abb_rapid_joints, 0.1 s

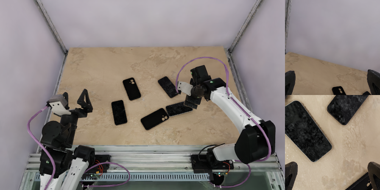R joints 18 80 63 -50 1 -55, 307 -205 139, 38 11 -92, 89 -31 33, 88. L joints -13 12 41 -25 -11 -19, 192 296 352, 100 -3 6, -5 -94 34, 88. Camera -157 28 950, 50 1 -87, 0 -100 -1
T_ROB_R: MoveAbsJ [17.9,79.5,63.4,-50.2,0.8,-55.2], vmax, fine, tool0;
T_ROB_R: g_MoveTo 87.8;
T_ROB_L: MoveAbsJ [-13.3,12.3,40.6,-24.9,-10.6,-18.9], vmax, fine, tool0;
T_ROB_L: g_MoveTo 87.8;

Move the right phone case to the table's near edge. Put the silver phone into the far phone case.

T_ROB_R: MoveAbsJ [20.9,86.8,67.5,-54.8,0.5,-64.8], vmax, fine, tool0;
